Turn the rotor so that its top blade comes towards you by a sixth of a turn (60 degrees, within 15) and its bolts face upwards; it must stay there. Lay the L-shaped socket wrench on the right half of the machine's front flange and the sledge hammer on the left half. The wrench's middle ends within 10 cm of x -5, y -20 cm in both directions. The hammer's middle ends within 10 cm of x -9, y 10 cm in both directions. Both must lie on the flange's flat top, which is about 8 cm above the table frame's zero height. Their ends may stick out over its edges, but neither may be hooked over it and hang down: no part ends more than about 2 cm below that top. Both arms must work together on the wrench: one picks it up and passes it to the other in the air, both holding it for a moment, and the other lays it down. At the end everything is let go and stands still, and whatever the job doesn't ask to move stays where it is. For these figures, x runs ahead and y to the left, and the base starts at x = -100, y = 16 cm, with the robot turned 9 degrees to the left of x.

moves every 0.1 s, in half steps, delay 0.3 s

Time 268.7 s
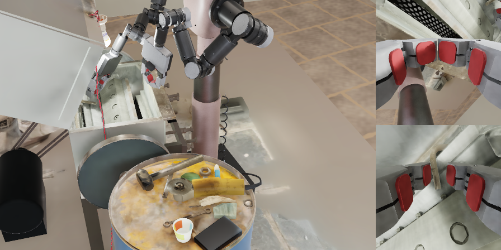C537 R369841764449586490538533586033e442760831 L452800726481594529431466564000e504749674 E494560

R506502496504492501500
R503500497502494501500
R503502497502494501500
R503500499504496501500e515506494
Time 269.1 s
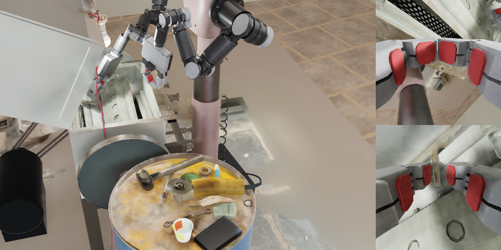C537 R370842763449585489532531590033e444761831 L452800726481594529431466564000e504749674 E494560

R503500497504496501500e516506490
R506502496502494501500
R505502497502494501500
R503500497502494501500
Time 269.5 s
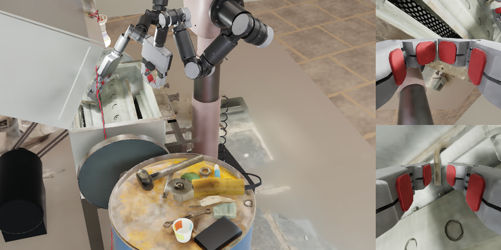C537 R371841762448585488528529591033e445762830 L452800726481594529431466564000e503749674 E494560

R503500497502494501500
R503500499504496501500
R505502497504494501500
R505502497502494501500e511506497
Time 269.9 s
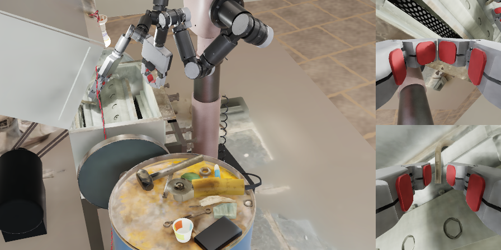C537 R372841761448585488524528593033e446762830 L452800726481594529431466564000e503749674 E494560

R503500497502496501500e512506496
hold
hold
hold
